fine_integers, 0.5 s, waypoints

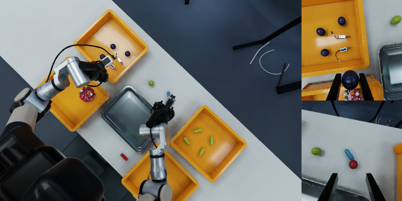R 489 -71 103, 54 13 -83, 23 -97 0, 55. L 383 304 143, 31 -3 -95, -17 -99 -2, 33. Camera 410 -26 1190, 4 4 -100, 70 -72 0
48863,-7136,10308,-29207,-3475,-8911,5500,38291,30383,14286,30845,-2674,4997,3263

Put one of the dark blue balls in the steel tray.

48867,-7123,10310,-29204,-3479,-8922,5500,31262,11930,8199,30361,-3952,5267,2214
